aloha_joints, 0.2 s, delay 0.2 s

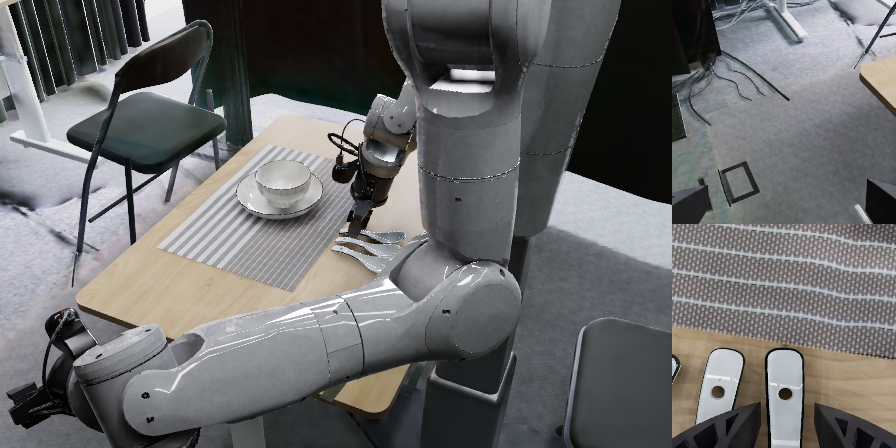R joints -71 -35 14 -91 86 22 -34, 282 -243 19, 27 4 -96, 15 -99 0, 26. L joints 97 -84 -141 -95 25 13 -77, 368 414 228, 76 -30 -57, -38 -92 -3, 80. Camera -146 775 843, 34 -73 -59, -91 -42 0
[1.696, -1.471, -2.458, -1.661, 0.434, 0.220, -1.349, 1.00, -1.244, -0.619, 0.243, -1.587, 1.492, 0.378, -0.586, 0.32]

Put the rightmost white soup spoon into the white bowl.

[1.696, -1.471, -2.458, -1.661, 0.434, 0.220, -1.349, 1.00, -1.242, -0.633, 0.241, -1.567, 1.485, 0.374, -0.576, 0.31]
